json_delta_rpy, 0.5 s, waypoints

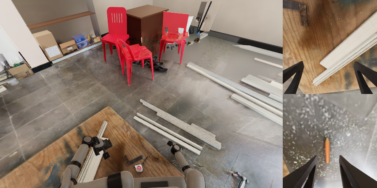R 420 -239 13, 1 0 -100, 68 -73 1, 39. L 362 391 284, 0 0 -100, -53 85 0, 89. Camera -48 72 1340, 70 1 -71, -1 -100 -3

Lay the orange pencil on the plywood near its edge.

{"right": {"position": {"x": -1.5, "y": 0.8, "z": -19.3}, "rotation": {"roll": 0.1, "pitch": 0.1, "yaw": -0.3}, "grip": 0.44}, "left": {"position": {"x": -0.1, "y": -0.1, "z": -0.1}}}
